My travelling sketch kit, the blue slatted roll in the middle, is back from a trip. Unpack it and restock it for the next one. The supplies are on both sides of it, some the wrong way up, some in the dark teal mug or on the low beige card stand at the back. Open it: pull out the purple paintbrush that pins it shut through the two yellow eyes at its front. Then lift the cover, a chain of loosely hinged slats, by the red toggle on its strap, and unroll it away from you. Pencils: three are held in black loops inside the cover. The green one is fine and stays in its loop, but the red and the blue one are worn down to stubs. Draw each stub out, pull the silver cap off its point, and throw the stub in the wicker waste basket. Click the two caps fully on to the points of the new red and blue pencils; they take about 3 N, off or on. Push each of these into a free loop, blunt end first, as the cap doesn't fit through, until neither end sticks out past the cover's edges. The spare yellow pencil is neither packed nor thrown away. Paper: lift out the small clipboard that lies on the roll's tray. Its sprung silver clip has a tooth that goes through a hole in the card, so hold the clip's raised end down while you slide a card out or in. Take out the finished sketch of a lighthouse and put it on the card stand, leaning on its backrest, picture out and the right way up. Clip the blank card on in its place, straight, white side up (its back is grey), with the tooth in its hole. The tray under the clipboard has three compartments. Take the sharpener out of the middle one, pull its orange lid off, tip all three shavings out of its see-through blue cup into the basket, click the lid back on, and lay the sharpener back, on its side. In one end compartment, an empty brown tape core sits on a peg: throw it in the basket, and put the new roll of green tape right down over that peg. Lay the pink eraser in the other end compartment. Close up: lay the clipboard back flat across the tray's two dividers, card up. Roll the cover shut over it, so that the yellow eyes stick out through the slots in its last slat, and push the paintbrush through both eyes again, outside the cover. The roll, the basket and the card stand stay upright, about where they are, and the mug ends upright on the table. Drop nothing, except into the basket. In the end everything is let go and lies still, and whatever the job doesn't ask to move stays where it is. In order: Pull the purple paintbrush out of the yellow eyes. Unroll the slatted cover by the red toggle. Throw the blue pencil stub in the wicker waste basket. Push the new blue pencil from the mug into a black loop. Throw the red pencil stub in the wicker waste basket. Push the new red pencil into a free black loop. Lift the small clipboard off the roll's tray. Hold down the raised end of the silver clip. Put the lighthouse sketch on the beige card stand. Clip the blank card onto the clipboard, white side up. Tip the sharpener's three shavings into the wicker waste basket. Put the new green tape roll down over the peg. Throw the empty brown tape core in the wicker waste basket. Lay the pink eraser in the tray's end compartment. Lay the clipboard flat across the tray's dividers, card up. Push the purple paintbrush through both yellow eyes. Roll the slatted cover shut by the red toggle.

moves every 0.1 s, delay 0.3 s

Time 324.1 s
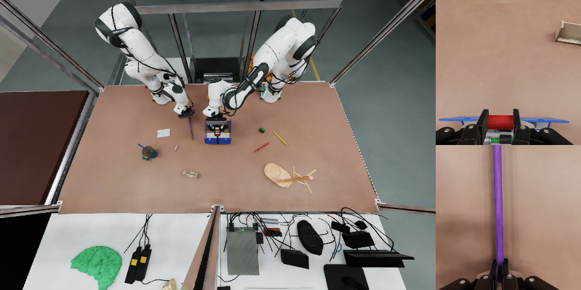C570 R428759411500600500402500480008e376597446 L493713342499587450400500502032e590609427

R510503499 L477531450497505501490
R509503499 L477531451497505501490
R507503499501501500526 L478532450497504501490
R504503499501500500526 L478533450496504501490
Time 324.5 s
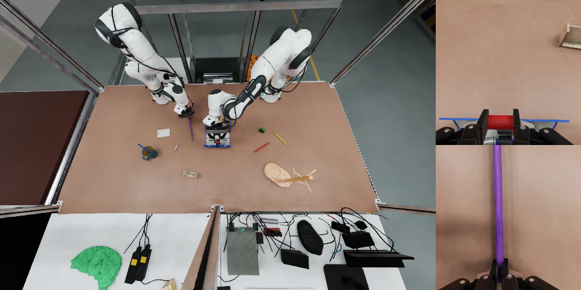C570 R428759411500600499402500480008e376597445 L492721331499587450400500502032e587617420

R501501499500500501526 L479531452496504501490
R498500499500500501514 L480533453496504501490
R497499500 L480536453496504501490
R497498500 L481528462496504501490
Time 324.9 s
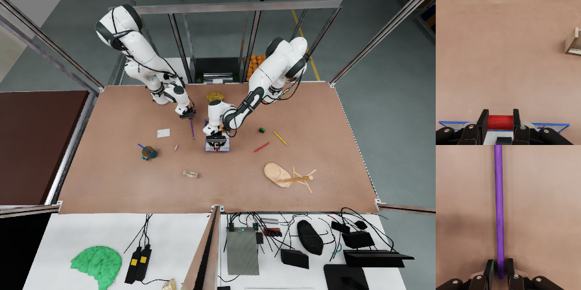C570 R431760411501600500402501481033e377598443 L492729321499587451400500502032e583625413

R497498500 L481529464496504501490
R497498500 L481530466496504501490
R497498500 L482532466495504501490
R498498500 L482535466495504501490
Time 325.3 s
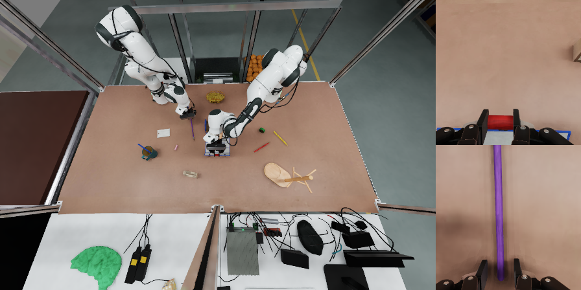C570 R431760410501600500402501481034e377598442 L492738312499587451400500502032e581634408

R498484500 L483536470496504501490
R499471500 L485534473496504500490
R498460498 L485529478496504500490
R494455493496498501500 L486523483496504500490
